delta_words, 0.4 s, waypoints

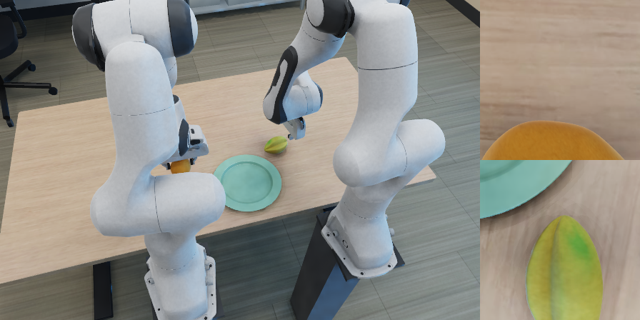R 166 957 922, 0 100 0, -43 1 90, 76. L -197 969 765, 1 100 -1, 97 -1 26, 68. Camera 1072, 0 78 63, 100 -1 0

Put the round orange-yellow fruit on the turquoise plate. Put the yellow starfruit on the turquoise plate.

R left 20 down 87 near 2 ccw 2 tipleft 1 open 2 L right 0 close 3
